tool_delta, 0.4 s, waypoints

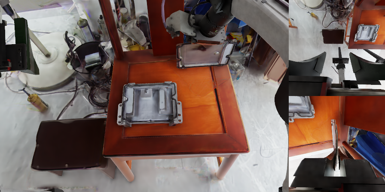R 127 550 485, -29 92 28, 2 -28 96, 6. L -328 380 302, 0 88 47, 100 0 0, 87. Camera 691, -10 86 49, 99 11 0

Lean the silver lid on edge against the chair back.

R500516501500500500494 L500500500
